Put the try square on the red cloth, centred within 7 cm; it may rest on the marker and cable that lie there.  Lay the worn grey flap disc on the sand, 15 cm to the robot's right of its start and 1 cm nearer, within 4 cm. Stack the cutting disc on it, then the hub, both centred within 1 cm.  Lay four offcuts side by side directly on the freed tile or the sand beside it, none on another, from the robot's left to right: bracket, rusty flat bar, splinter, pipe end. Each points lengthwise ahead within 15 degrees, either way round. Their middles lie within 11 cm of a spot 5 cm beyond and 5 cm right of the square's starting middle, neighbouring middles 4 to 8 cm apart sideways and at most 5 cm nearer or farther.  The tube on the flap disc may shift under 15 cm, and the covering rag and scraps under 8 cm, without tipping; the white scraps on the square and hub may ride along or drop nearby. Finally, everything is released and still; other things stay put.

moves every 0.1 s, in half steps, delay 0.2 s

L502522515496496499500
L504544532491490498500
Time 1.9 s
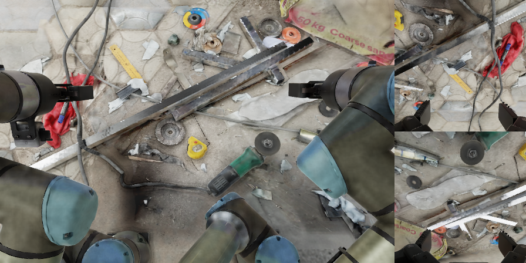C571 R568639326503587550400503499088 L430639325502587550400501501088

L508580560486482495495
L509600575483478495495
L511616584481476494491
L511616584478476494500
L511616584480476493492
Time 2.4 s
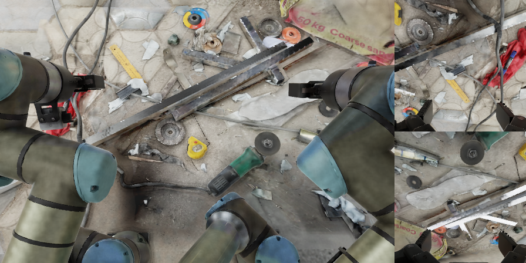C571 R568639326503587550400503499088 L432656338498591541401504488083

L511616587478476494500
L511614587481476494493
L511614587478476494500
L511614587480476493493
L511614587480476493500
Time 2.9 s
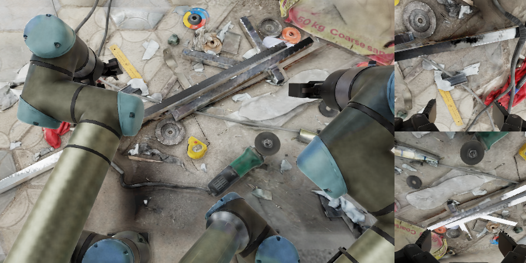C571 R568639326503587550400503499088 L435682357497597525405505469072

L513614586481474494493
L513614586480474496500
L511614587480474496492
L511614587478476494495
L511602584484482494494
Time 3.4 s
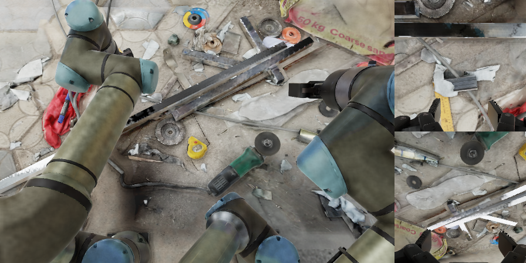C571 R568639326503587550400503499088 L437708377498600508413502450064

L511588581490488496500
L507560568496494499500
L508542555
L503518530
L501508511
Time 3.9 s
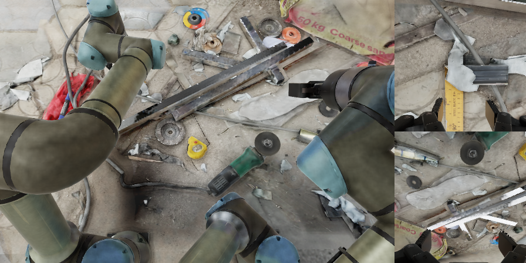C571 R568639326503587550400503499088 L440726393500600500418500442059

hold
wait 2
L500522506
L501542511
L501562514
L499568513
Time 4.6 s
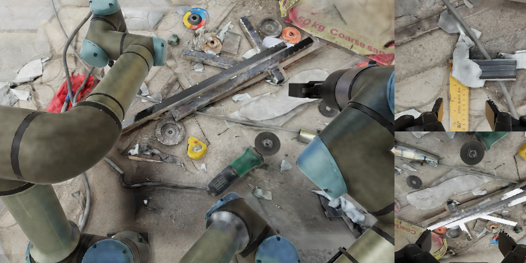C571 R568639326503587550400503499088 L440730396500600500418500442059

L501562508
L499552504
L500536500
L500530497
L501518498
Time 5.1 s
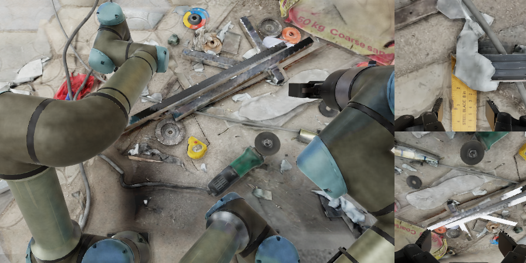C571 R568639326503587550400503499088 L440742398500600500418500442059

L501510498
L500502500500500500460
L500500500500500500460
L500500500500500500460
L500500500500500500460
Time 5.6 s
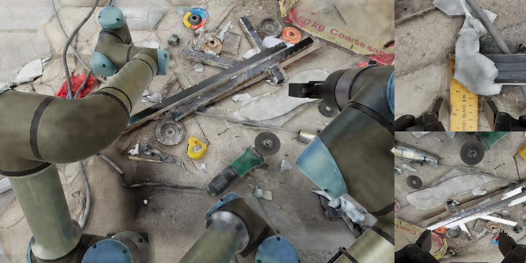C571 R568639326503587550400503499088 L440744397500600500418500442042

L498502499500500500465
L498502499500500500465
L500482500500500500465
L498460499
L500426500
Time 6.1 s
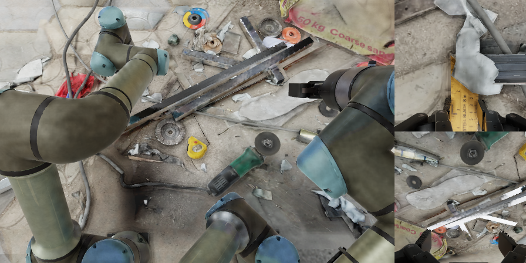C571 R568639326503587550400503499088 L440744397500600500418500442036

L499406502
L484402491500506500490
L469406481502510501490
L433436458503526500490
L410460442504540501490
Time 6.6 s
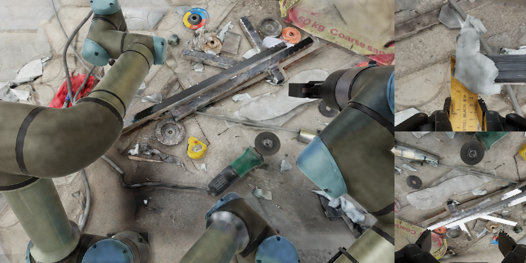C571 R568639326503587550400503499088 L437725395500600500417500445036

L387490425503548500490
L389492426504548501490
L387498425503546500490
L389496426504548501490
L387498425503546500490
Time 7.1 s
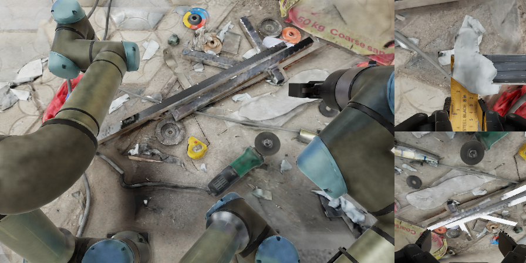C571 R568639326503587550400503499088 L415721380500600502403500476036

L387496425506546500490
L392498429504544498490
L399496433504542501490
L414504443503540500490
L426510451503538500490
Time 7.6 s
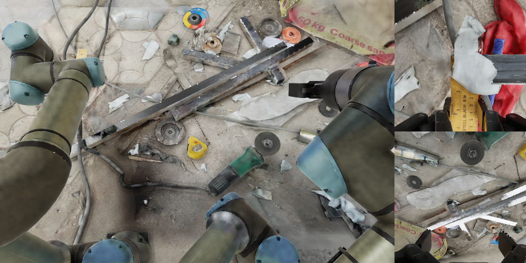C571 R568639326503587550400503499088 L390721364501600505401501511036

L451532468503524484490
L470548479502510473490
L489554491502502467490
L496546499502502473490
L502538501502502486490
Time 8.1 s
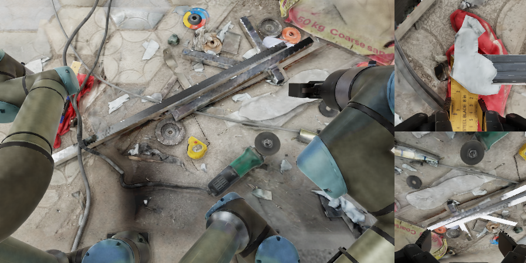C571 R568639326503587550400503499088 L379728356515599506405513528036

L500532503
L500518500500500500520
L500510500500500500520
L500502500500500500520
L499500502500500500514
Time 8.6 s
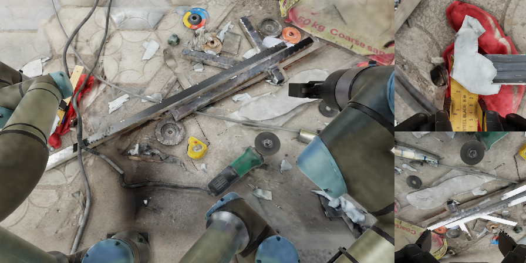C571 R568639326503587550400503499088 L379734356522597507406519529042

hold
hold
hold
hold
L504474501
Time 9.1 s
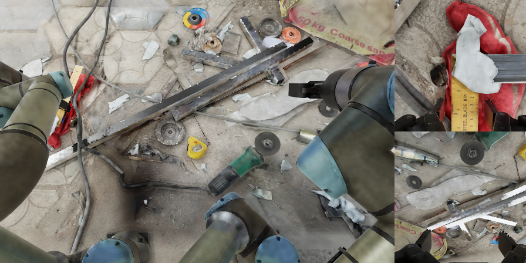C571 R568639326503587550400503499088 L379734357522597506406519529056

L507446504
L534414519499494502500
L556404533497488503500
L594434553496476505500
L612470564495468506500
L628498572493462508500
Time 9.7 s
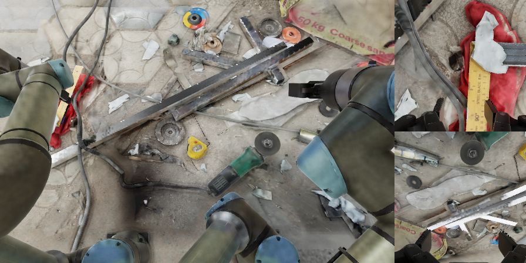C571 R568639326503587550400503499088 L388719361520598506404518522056

L625498570493462508500
L624498571493462508500
L625500573493462508500
L627500574493462508500
L628500570493462508500
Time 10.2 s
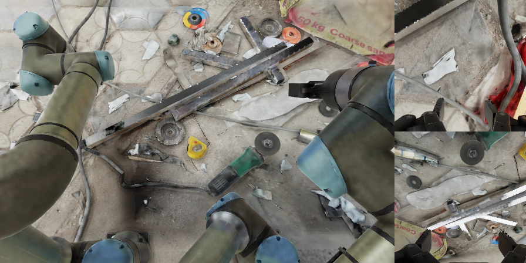C571 R568639326503587550400503499088 L416718378512599506401513492056

L625500570493464508500
L625500570493464508500
L625500570493464508500
L626500568493462508500
L625504570493460508500
